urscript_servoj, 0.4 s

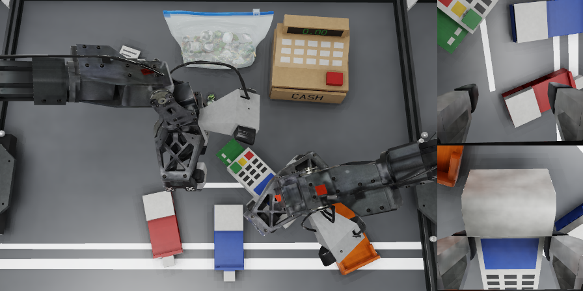R joints 7 11 31 -13 44 -117, -22 -110 53, 14 14 -98, -70 72 0, 55. L joints 10 14 8 -20 61 21, 6 22 140, -27 -19 -94, -96 8 26, 62. Camera -158 -16 826, 28 1 -96, 0 -100 -1
servoj([0.1277, 0.1898, 0.5381, -0.2239, 0.7726, -2.0399]) # right
rq_move(39) # right
servoj([0.1666, 0.2446, 0.1353, -0.3545, 1.0639, 0.3693]) # left
rq_move(13) # left

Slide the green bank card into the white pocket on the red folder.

servoj([0.1277, 0.1887, 0.5383, -0.2239, 0.7726, -2.0399]) # right
rq_move(199) # right
servoj([0.3194, 0.3289, 0.0805, -0.5211, 1.0706, 0.9098]) # left
rq_move(12) # left
